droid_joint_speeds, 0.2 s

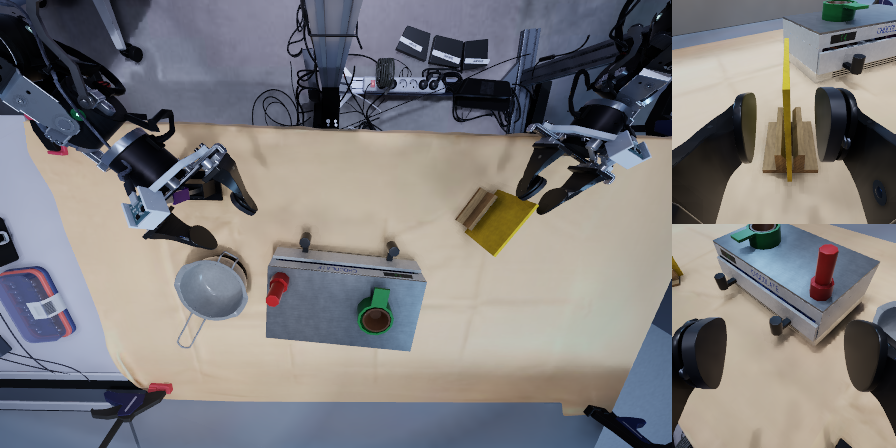R joints -14 63 -26 117 47 0 6, 278 -159 186, 76 60 -25, 62 -79 -2, 80. L joints 18 -62 29 67 -38 -22 -65, 256 319 111, 87 -49 7, -49 -87 0, 39. Camera 148 1 553, 32 -2 -95, 0 100 -2

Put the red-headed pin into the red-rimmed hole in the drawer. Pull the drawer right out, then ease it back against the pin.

[0.77, -0.89, -0.35, 0.42, -0.33, -1.52, -1.63, 0.23, 0.76, -0.18, -0.08, 0.49, -0.18, 0.55, -0.05, 0.55]
